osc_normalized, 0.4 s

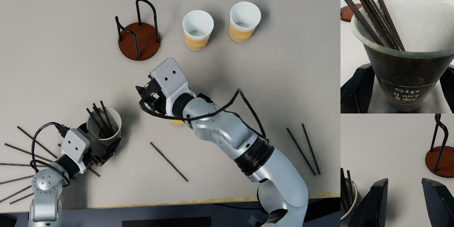R 396 34 151, 59 68 -43, 71 -69 -11, 32. L 328 124 41, 74 -63 -26, -65 -76 1, 61. Camera 65 -18 939, 32 0 -95, 1 -100 0

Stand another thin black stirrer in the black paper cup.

[0.058, -0.349, -0.011, -0.147, 0.202, -0.171, 0.22, 0.000, 0.000, 0.000, 0.000, 0.000, 0.000, -0.42]
